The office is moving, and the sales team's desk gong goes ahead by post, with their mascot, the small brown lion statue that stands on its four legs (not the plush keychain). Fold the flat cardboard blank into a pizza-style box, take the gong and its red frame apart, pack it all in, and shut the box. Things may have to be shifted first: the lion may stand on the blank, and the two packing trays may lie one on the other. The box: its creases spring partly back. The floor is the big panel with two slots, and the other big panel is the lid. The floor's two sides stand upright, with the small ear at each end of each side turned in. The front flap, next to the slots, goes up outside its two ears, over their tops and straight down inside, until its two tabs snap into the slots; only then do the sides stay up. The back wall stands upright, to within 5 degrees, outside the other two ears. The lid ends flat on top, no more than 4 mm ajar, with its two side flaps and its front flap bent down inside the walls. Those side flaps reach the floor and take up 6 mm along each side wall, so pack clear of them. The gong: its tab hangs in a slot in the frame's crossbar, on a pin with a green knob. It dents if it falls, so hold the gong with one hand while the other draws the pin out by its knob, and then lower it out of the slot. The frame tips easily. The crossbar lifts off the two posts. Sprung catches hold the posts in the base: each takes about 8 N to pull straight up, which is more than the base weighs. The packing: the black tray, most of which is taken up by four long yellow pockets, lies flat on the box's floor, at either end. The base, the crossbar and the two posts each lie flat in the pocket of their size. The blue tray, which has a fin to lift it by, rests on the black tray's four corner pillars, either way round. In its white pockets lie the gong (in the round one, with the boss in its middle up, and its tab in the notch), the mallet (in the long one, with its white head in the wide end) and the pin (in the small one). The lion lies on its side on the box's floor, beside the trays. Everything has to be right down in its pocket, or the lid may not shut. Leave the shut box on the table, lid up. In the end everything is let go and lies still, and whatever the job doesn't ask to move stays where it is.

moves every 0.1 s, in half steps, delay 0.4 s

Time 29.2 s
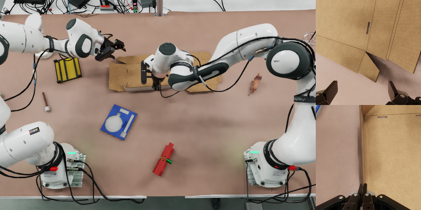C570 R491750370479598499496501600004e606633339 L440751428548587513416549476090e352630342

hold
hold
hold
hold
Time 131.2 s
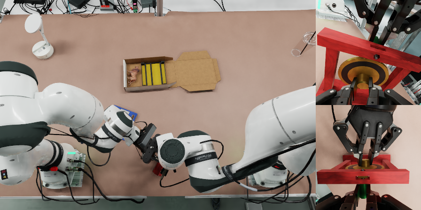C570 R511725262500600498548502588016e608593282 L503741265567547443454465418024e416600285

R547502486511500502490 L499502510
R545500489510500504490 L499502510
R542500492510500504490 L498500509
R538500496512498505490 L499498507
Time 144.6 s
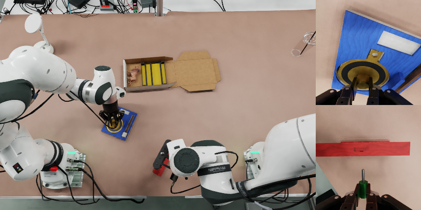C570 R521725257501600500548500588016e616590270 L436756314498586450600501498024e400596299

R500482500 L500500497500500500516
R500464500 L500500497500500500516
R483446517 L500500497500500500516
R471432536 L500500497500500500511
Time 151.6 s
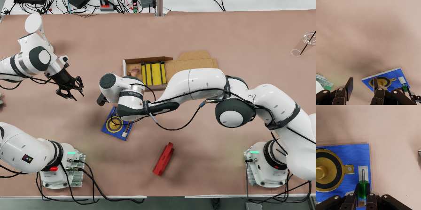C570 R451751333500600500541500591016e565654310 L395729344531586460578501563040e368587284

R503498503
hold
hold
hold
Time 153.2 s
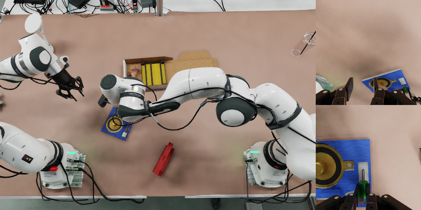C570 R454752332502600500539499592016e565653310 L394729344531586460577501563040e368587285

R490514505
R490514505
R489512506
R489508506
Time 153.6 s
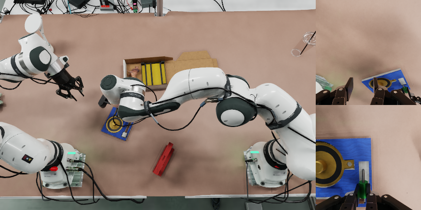C570 R454752332502600500538499592016e565653310 L394729344531586460577501563040e368587285

R490506505
R492508503
R493508499
R495510496
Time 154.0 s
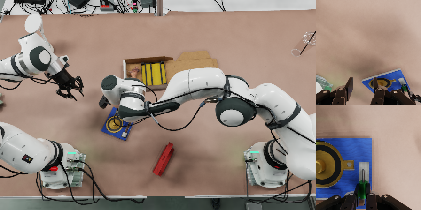C570 R454754332502600499537500593016e565654310 L394729345531586460577501563040e368587285

R495510496
R495510496
R495506496
R495504496
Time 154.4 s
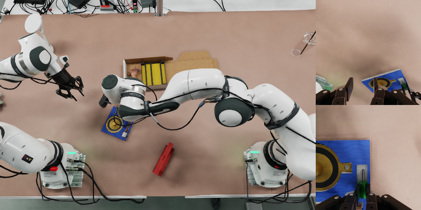C570 R453756333501600499537501593016e565656310 L394729345531586460577501563040e368587285

R495504496
R495504496
R495504496
R495504496
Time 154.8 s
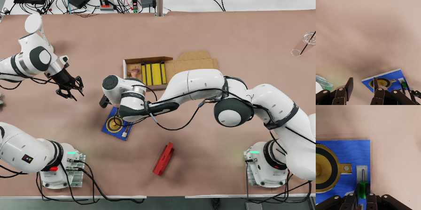C570 R453757333501600498537501593016e565656310 L394729345531586460577501563040e368587285

R495504496
R498504496
R501504498
R503504500
R503504500
R503504500
R503504500
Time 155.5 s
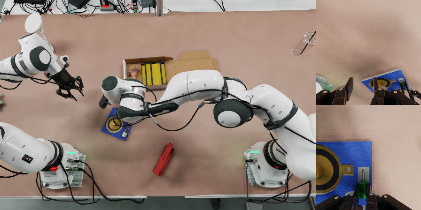C570 R452757333500600499537501593016e564657310 L394729345531586460577501563040e368587285

R503504500
R503504500
R503504500500500500524
R503504500500500500524
R503504500500500500524
R504504498500500500516
R501502493
R501502493
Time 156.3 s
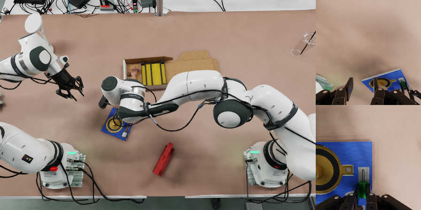C570 R452757333501600500537500593019e564657310 L395729344531586460578501563040e368587285

R501502493
R501502493
R501502493
R501502493
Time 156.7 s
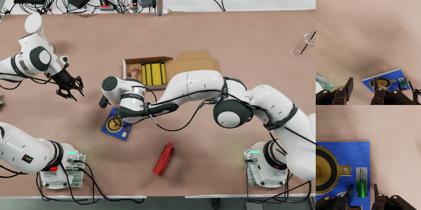C570 R452757333501600500537500593039e564657310 L395729344531586460578501563040e368587285

R502502494
R502502494
R502502494
R502502494
R505488494
R507474492
R507456492
R507438495
R510420498
R513406501500500497500
R536404481500486497500
R557408459500474494500
R575414441500462494500
R587416438500456494500
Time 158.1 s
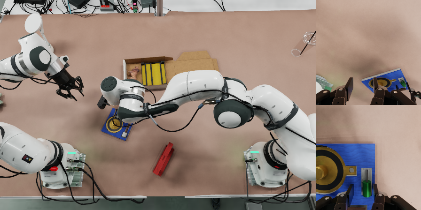C570 R451754332499600500536501593039e565655309 L395729344531586460578501563040e368587285

R585426452501462496500
R589428456503462497500
R589430456503460497500
R580438463504464498500
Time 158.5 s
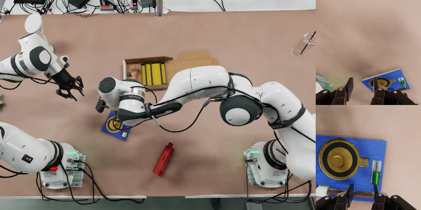C570 R453746325499600499525501597039e567647310 L395729344531586460578501563040e368587285

R582436460504462498500
R584434459506460500500
R577438467506464500500
R580436463507462498500
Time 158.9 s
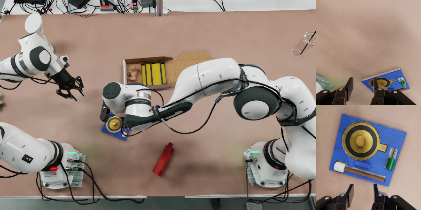C570 R460739315500600498506502600039e573634311 L395729344531586460578501563040e368587285

R582434460507460498500
R576438468507464498500
R578438465506462500500
R581436462506460500500
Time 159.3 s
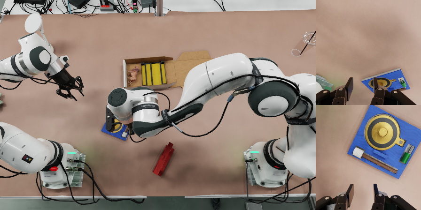C570 R467734306500600497488503599039e579625311 L395729344531586460578501563040e368587285

R576442468506466500500
R580440463504464498500
R582440460504462498500
R576444465504468498500
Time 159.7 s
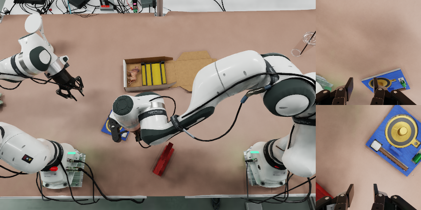C570 R474728298500600498469502595039e584617309 L395729344531586460578501563040e368587285

R580442463504466498500
R582442460506464500500
R577448467507468498500
R581454465507464498500
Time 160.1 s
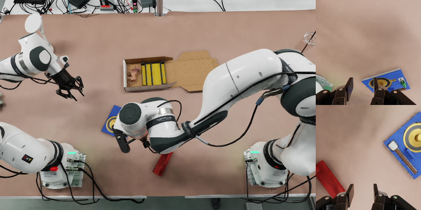C570 R480723289500600498451502587039e590611307 L395729344531586460578501563040e368587285

R585460463507462498500
R575468472507468498500
R572476478508470499500
R567482484510474498500
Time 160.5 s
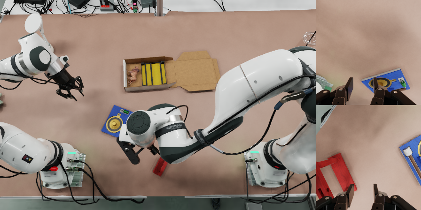C570 R487716280499600497436502577039e596605303 L395729344531586460578501563040e368587285

R563486486510476498500
R558488492510480498500
R548488502510486498500
R543490508510488498500
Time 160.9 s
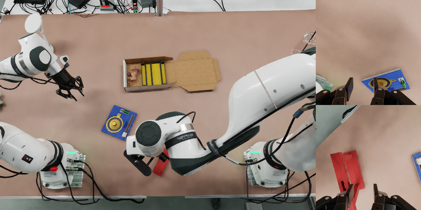C570 R494713271499600496424502564039e602599298 L395729344531586460578501563040e368587285

R538492512508490499500
R536492510507490498500
R536492510507492498500
R535494512510492498500
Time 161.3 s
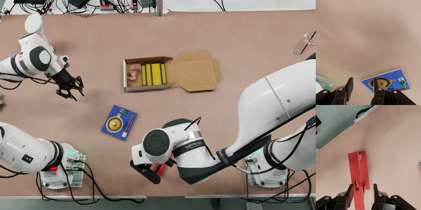C570 R499712266499600497417501556039e606596294 L395729344531586460578501563040e368587285

R533494511510492498500
R529496515510494498500
R527498518510498498500
R523498525510500498500
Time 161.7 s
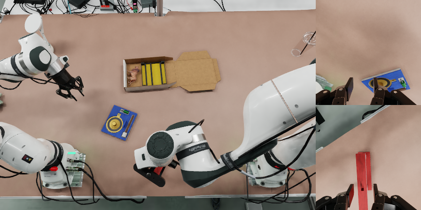C570 R502711264499600496414502551039e608595292 L395729344531586460578501563040e368587285

R520498526510502498500
R520498526510502498500
R519498524510502498500
R517498523510502498500
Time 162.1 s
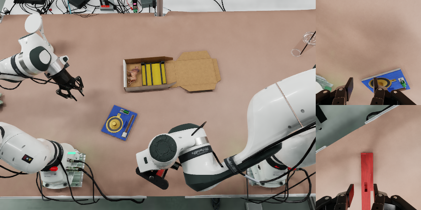C570 R503711262499600496412501548039e609594290 L395729344531586460578501563040e368587285

R511496521511500499500
R504494514510500501500
R501492508507500501500
R497494503
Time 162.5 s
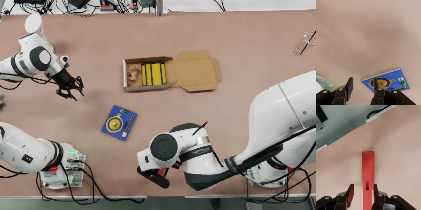C570 R505711263500600496412502548039e610593288 L395729344531586460578501563040e368587285

R497496500
hold
R498502496
R498502496
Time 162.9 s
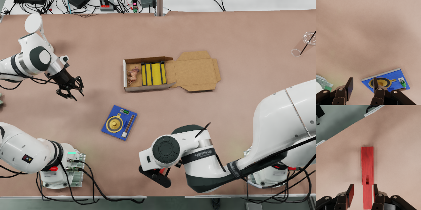C570 R506711266500600501412500548039e612592284 L395729344531586460578501563040e368587285

R498502496
R498502496
R498502496
R498502496
R498502496
R500502494
R498502493
R498500493
R498500496
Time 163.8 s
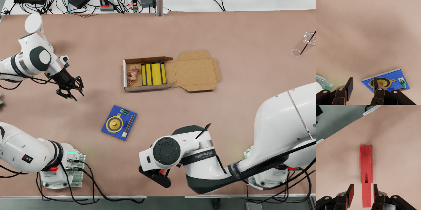C570 R506710266500600502413499548039e612592283 L395729344531586460578501563040e368587285

R498498496
R498496499
R497496500
R497496500
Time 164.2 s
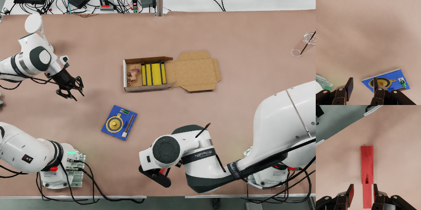C570 R506711266500600501413500549039e612592284 L395729344531586460578501563040e368587285

R499496502
hold
R502498504
R502500504
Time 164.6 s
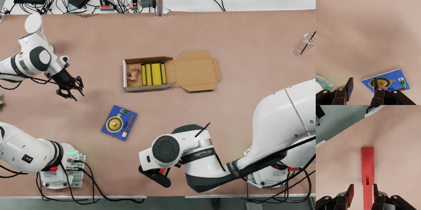C570 R506711265500600500413500548039e612592285 L395729344531586460577501563040e368587285

R502500504
R499518504500500500524
R499534504500500500524
R497534503500500500524
R497542495497502500513
R495544490
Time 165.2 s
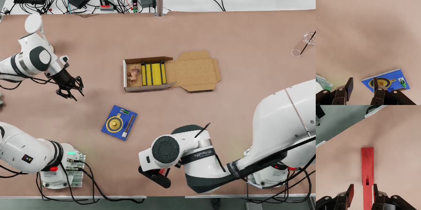C570 R506711265500600500412500548039e611592285 L395729344531586460577501563040e368587285

R494540489496504505500
R492538488496504505500
R492536488496504505500
R494534489499504504500
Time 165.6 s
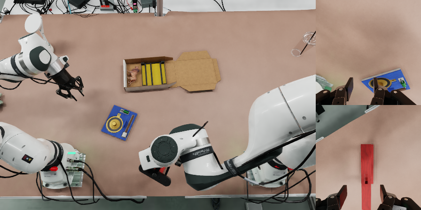C570 R506714267502600502412501547064e609593287 L395729344531586460577501563040e368587285

R494532489499504504500
R494532489498504506500
R494530489498502506500
R495528490498502506500
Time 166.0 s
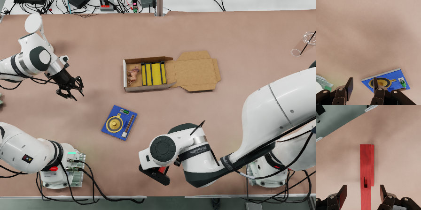C570 R506718267503600500412502547064e607595291 L395729344531586460577501563040e368587285

R495522490499504504500
R496518489500504506500
R495514490500504506500
R495510490499504507500
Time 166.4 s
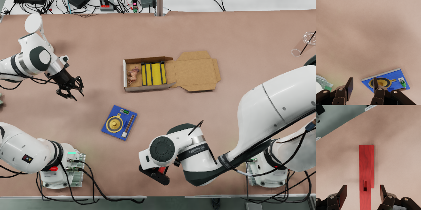C570 R506721267503600500412502547064e605596293 L395729344531586460577501563040e368587285

R495510490499504507500
R498510493
R501508496
R501504498
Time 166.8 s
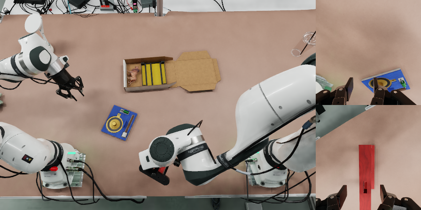C570 R506722266503600500412502547064e604597293 L395729344531586460577501563040e368587285

hold
hold
hold
R500498503500500500460
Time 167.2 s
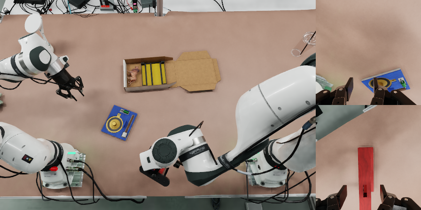C570 R505723265500600500412500548064e604597293 L395729344531586460577501563040e368587285

R500498503500500500460
R500498503500500500460
R500498503500500500460
R500498500500500500466
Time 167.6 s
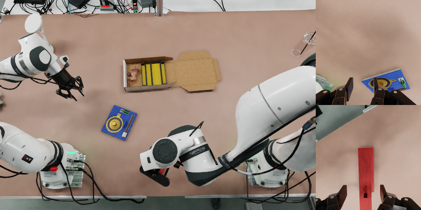C570 R505724265500600500412500548064e604597293 L395729344531586460577501563040e368587285

R500498500500500500476
R501498498500498500478
R501498498500498500478
R501500498500498500478
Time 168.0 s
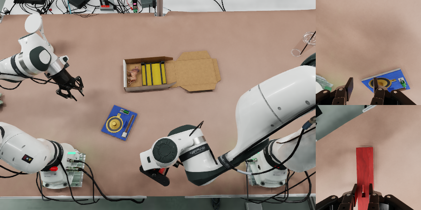C570 R505724266500600500413500549023e604597293 L395729344531586460577501563040e368587285

hold
hold
hold
hold
